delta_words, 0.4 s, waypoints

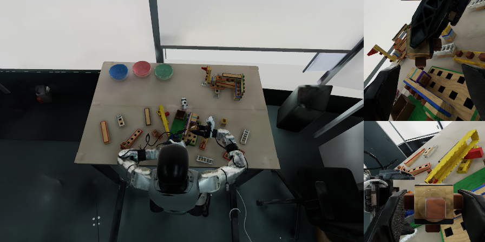R 87 1003 496, -95 12 28, 29 56 78, 53. L 55 1012 461, 80 7 59, 41 66 -63, 64. Camera 1139, 2 88 48, 100 -2 0

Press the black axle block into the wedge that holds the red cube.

R left 4 up 5 tipaway 1 ccw 1 close 40 L left 1 up 6 away 3 tipaway 1 ccw 1 tipright 1 open 1
